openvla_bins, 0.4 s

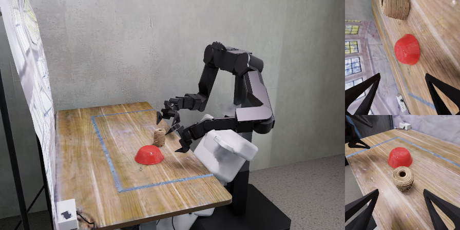R -45 55 1918, -35 76 -54, -91 -14 39, 97. L -3 141 1657, -76 40 52, 50 86 7, 98. Camera 824, 0 -94 -34

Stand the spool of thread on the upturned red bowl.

120 149 115 128 128 128 250 128 128 128 128 128 128 253
